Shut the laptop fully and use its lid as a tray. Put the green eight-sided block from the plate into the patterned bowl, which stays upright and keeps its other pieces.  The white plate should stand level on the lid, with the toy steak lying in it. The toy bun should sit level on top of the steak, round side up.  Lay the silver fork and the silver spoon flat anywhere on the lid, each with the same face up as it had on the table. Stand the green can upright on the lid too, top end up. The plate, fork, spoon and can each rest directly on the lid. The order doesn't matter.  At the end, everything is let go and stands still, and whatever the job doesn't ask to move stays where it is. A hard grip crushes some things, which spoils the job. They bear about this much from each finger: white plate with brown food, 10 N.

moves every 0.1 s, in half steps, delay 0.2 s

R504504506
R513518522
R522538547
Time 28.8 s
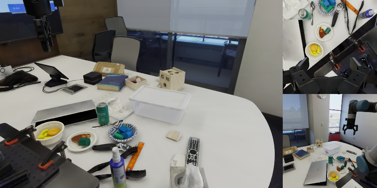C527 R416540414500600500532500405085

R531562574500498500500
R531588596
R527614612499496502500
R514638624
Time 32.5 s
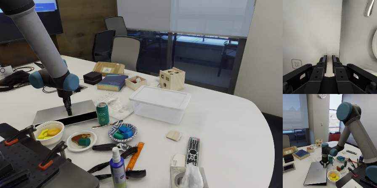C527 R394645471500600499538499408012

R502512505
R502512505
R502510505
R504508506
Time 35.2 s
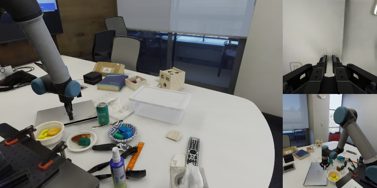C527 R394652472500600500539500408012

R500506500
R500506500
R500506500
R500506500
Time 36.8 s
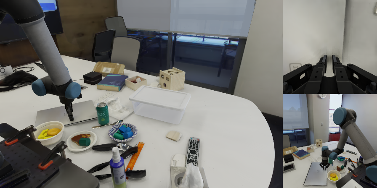C527 R394654472500600500539500408013

R551424496500500500540
R571414495500500500540
R570414497500500500536
R569414499500500500524
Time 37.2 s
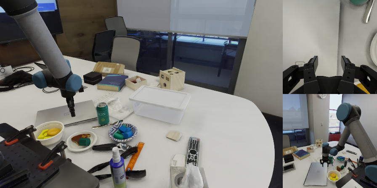C527 R401641471500600499539500408060

R571414500501500498513
R546444499
R521474502
hold
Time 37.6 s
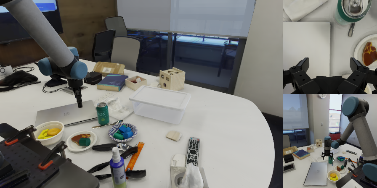C527 R413627471500600499539499408085

hold
hold
R557500503
R665506500
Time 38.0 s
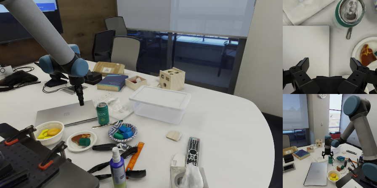C527 R413627471500600500539500408085

R711508494
R639508490
R541504494
hold
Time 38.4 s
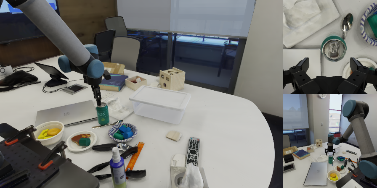C527 R438628471501600500539500408085

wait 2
R500528500
R500576500
R500594500
R499562497
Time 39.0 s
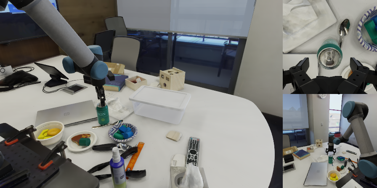C527 R441633471500600500539500408085

R498518499
hold
hold
hold
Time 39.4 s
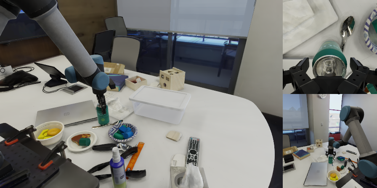C527 R441641471500600500539499408085

hold
R500500500500500500460
R500498500500500500460
R500498500500500500460
R500498500500500500460
R500496500500500500460
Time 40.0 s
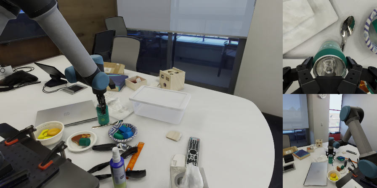C527 R441640471500600500539499408061

R500494500500500500460
R500476500500500500460
R500458500
R471426508
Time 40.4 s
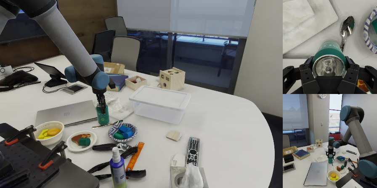C527 R441639471500600499539499408060

R438408515
R415396519
R415398519
R446436511
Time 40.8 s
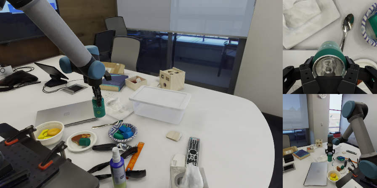C527 R434627472500600499539499408060

R476472506
hold
hold
R480504512
